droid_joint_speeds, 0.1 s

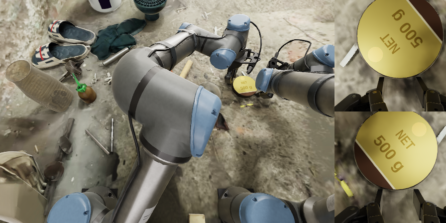R joints -102 -111 -120 -34 105 -73, 493 -435 1, 13 23 -97, 87 -50 0, 44. L joints -121 -140 -68 -62 75 88, 559 -313 -3, -13 -23 -97, -87 50 0, 45. Camera 77 2 745, 39 0 -92, 0 -100 0

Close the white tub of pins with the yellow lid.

[0.03, -0.01, 0.00, 0.02, 0.00, 0.03, 0.50, -0.03, 0.00, 0.00, 0.01, 0.01, -0.03, 0.49]
